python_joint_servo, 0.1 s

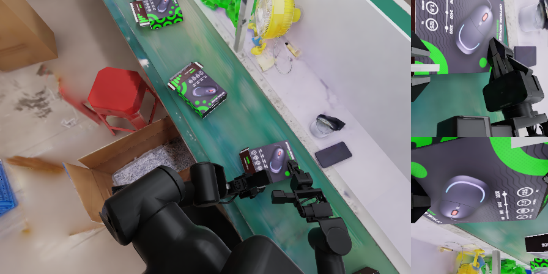R joints -22 -31 50 -94 57 -9 23, 456 22 70, 52 68 -52, 31 42 85, 0. L joints 23 18 -23 -143 13 64 9, 300 55 80, 62 -35 -70, -45 -89 5, 26. Camera 93 144 920, 20 22 -95, 74 -67 0
right.servo_j([-0.389, -0.536, 0.879, -1.633, 0.996, -0.150, 0.406])
right.gripper.move(0.000)
left.servo_j([0.409, 0.306, -0.409, -2.490, 0.222, 1.124, 0.154])
left.gripper.move(0.026)

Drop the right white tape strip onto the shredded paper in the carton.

right.servo_j([-0.385, -0.536, 0.883, -1.629, 0.999, -0.145, 0.412])
left.servo_j([0.410, 0.339, -0.410, -2.463, 0.268, 1.092, 0.186])
left.gripper.move(0.025)
